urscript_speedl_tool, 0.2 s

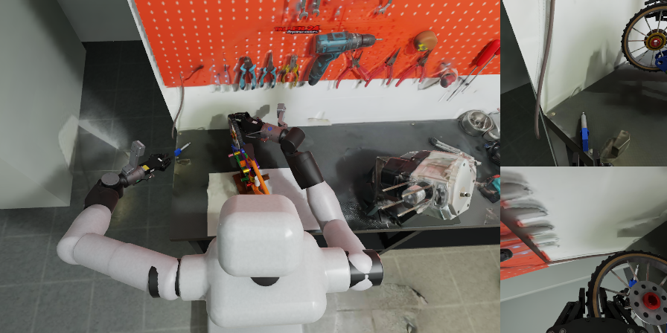R -55 945 711, -82 24 51, 11 96 -27, 19. L -338 1116 642, 59 40 70, 76 1 -65, 20. Camera 1152, 1 88 47, 100 -1 0

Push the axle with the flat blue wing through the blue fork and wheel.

speedl(in_tool([0.004, 0.019, 0.007, -0.07, -0.03, 0.05]), a=5) # right
rq_move(255) # right
speedl(in_tool([0.000, 0.000, 0.000, 0.00, 0.00, 0.00]), a=5) # left
rq_move(179) # left
